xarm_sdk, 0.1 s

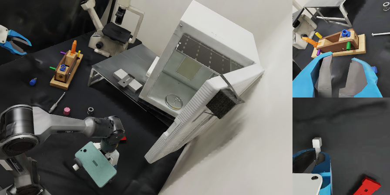R 222 -434 58, 5 -5 -100, 22 97 -4, 7. L 359 197 201, 72 -51 -48, -70 -53 -48, 29. Camera -174 -509 867, 74 13 -66, 47 -80 37
right.set_servo_cartesian([222.2, -434.4, 57.6, -178.0, 3.6, 167.3])
right.set_gripper_position(38)
left.set_servo_cartesian([358.8, 196.9, 201.0, -134.5, -47.2, -89.4])
left.set_gripper_position(168)

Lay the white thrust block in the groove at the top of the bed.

right.set_servo_cartesian([251.1, -415.9, 77.5, -175.9, 7.5, 171.1])
right.set_gripper_position(0)
left.set_servo_cartesian([364.0, 230.5, 200.9, -134.6, -47.3, -84.2])
left.set_gripper_position(170)
